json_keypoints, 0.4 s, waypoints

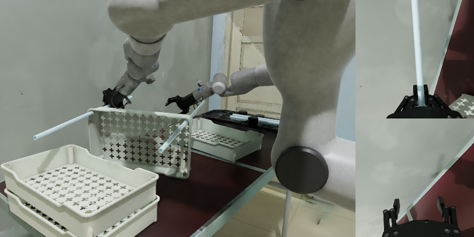R 583 -466 98, 85 -1 -52, -47 -46 -75, 70. L 651 -89 177, 76 -22 -61, -64 -9 -76, 10. Camera -20 687 411, 43 -86 -26, -89 -45 0
{"right": {"points": [480.9, -464.3, 160.9, 604.2, -444.9, 132.2, 562.4, -486.3, 64.5]}, "left": {"points": [559.4, -62.5, 250.3, 641.2, -90.4, 165.7, 660.3, -87.7, 188.6]}}

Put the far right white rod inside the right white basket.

{"right": {"points": [561.6, -380.7, 209.7, 680.7, -370.2, 163.6, 623.2, -392.8, 98.0]}, "left": {"points": [559.5, -62.5, 250.4, 644.4, -90.0, 169.5, 657.1, -88.2, 184.8]}}
